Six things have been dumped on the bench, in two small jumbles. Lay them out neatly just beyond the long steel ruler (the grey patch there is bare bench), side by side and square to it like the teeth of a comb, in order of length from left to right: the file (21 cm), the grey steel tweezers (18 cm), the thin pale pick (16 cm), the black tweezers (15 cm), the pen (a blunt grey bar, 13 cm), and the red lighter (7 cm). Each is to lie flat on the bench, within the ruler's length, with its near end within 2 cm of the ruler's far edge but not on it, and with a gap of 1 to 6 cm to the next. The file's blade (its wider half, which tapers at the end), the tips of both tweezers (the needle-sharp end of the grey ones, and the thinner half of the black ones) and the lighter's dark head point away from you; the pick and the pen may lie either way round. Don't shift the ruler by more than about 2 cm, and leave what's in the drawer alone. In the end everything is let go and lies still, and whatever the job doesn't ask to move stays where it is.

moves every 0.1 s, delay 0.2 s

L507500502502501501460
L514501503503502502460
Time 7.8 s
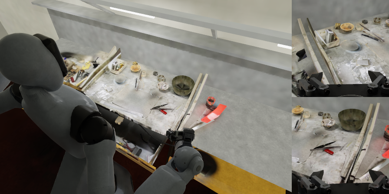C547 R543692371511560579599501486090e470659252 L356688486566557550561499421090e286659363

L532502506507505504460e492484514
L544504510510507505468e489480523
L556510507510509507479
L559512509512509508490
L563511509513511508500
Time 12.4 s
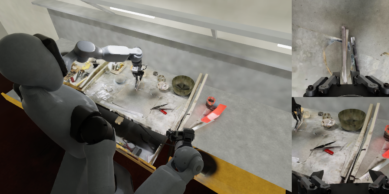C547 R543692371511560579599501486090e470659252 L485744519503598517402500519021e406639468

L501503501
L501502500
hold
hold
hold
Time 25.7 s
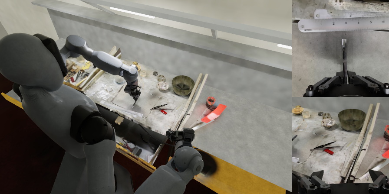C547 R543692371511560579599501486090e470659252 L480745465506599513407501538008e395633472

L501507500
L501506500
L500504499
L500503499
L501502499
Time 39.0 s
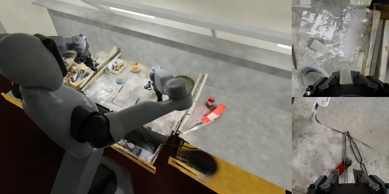C547 R527739448514599501501499600028e534626369 L403709510509595528407498537022e312623457

R505515500
R503513500
R502509500
R502506500e498498504
R502505501e498497504
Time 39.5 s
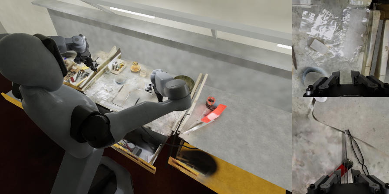C547 R529746448514599500501499600021e534629371 L403709510509595528407498537022e312623457

R502501501
R501499501
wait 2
R501499501
R501499501
hold
R500499501500500499479
R500500500500500499479
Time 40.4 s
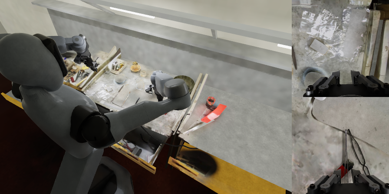C547 R529748448514599500501499600021e534629372 L403709510509595528407498537022e312623457

R499500500500499500488
R500500500500500500495
R501500500500500500495
R501500500500500500495
R500495500
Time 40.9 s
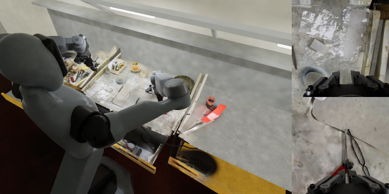C547 R529747448514599500501499600006e534628372 L403709510509595528407498537022e312623457

R500489500
R500479501
R499472501
R499476502
R499484501
R498493500e498490500
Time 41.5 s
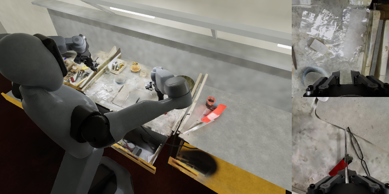C547 R530739448515599500501500600006e534625370 L403709510509595528407498537022e312623457

R499497501e498492502
hold
hold
hold
hold
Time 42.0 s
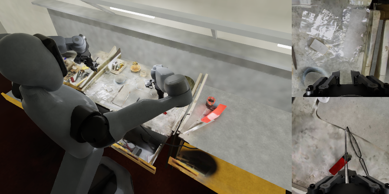C547 R529736448514599500501499600006e533621370 L403709510509595528407498537022e312623457

R494496502500498500495
R489493504500495500495
R473492511501488500495
R461492517501484500495
R449495521501479501495
R446497522501477500495
R445499522501477500495e481492528
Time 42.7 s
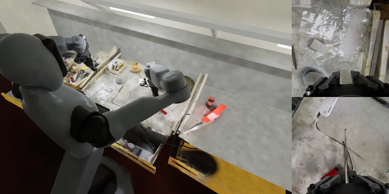C547 R517733454514599504483499598006e530619374 L403709510509595528407498537022e312623457

R444499522501477501495e479493529
R447499521501478500495
R446500522501478500495
R444500522500477501495
R446501522500478501495
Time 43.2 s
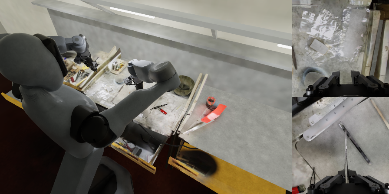C547 R490733465510599511445497583006e521617388 L403709510509595528407498537022e312623457

R447502524501478501495e481516525
R447504523501478501495e481521524
R450514521501480502495
R454521520501482501495
R469526513500488500495
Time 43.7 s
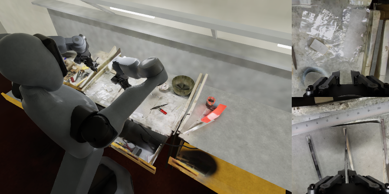C547 R462734476504599515416495554006e510622401 L403709510509595528407498537022e312623457

R481527508500493500495e492535510
R494524504500497500495e502536503
R494520500
R499512501
R500510501
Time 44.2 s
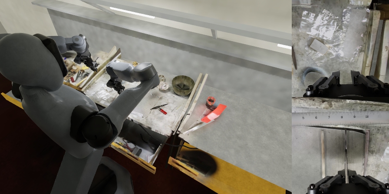C547 R450746481501599516408495538006e503635408 L403709510509595528407498537022e312623457

R500508500e504519498
R501506500e505520497
R498504499
hold
hold
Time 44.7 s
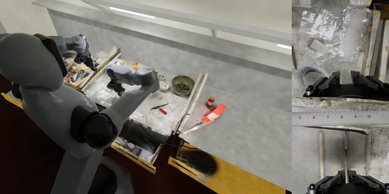C547 R449750481501599516408494538006e504641408 L403709510509595528407498537022e312623457

hold
R501499501500500500525
R501497501500500500525
R501497500500500500520
R501498500500500500505
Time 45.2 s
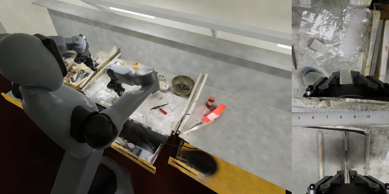C547 R449750481500599516408494538017e504642407 L403709510509595528407498537022e312623457

R500492499e504503497
R500485499e505499497
R513478494499505502500
R529474489498510502500
R547479486498515502500
